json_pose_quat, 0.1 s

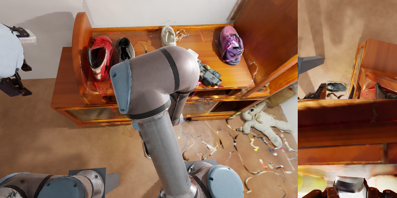R 510 -30 683, 91 -10 -41, 12 99 0, 43. L 340 351 991, -1 4 -100, 98 21 0, 87. Camera 66 -3 1420, 41 -5 -91, -7 -100 2
{"right": {"position": [0.510, -0.030, 0.683], "rotation": [0.542, 0.050, 0.839, -0.031], "gripper": 0.043}, "left": {"position": [0.340, 0.351, 0.991], "rotation": [0.016, -0.627, -0.779, -0.011], "gripper": 0.087}}

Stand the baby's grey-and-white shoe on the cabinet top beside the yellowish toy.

{"right": {"position": [0.512, -0.030, 0.681], "rotation": [0.542, 0.050, 0.838, -0.031], "gripper": 0.005}, "left": {"gripper": 0.088}}
